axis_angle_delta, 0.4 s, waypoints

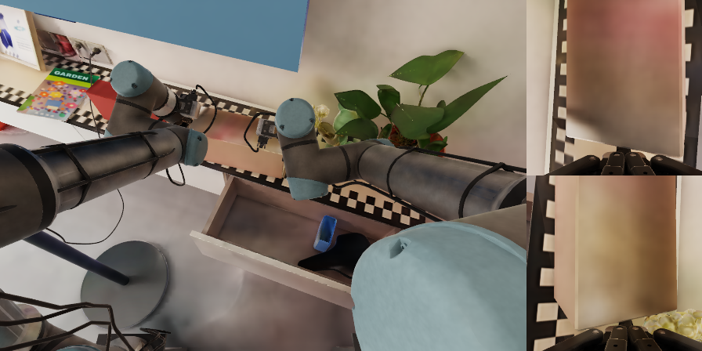R 568 -95 371, 47 -9 -88, 84 -24 48, 0. L 659 220 368, 42 -15 -89, -86 24 -45, 0. Camera 66 -3 1018, 52 -1 -85, 0 -100 1

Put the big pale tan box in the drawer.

right position: 0.0 0.2 0.6; rotation: -0.11 0.96 0.27 0.6
left position: -0.1 -0.4 0.8; rotation: -0.70 -0.27 0.66 0.3; gripper: 0.0
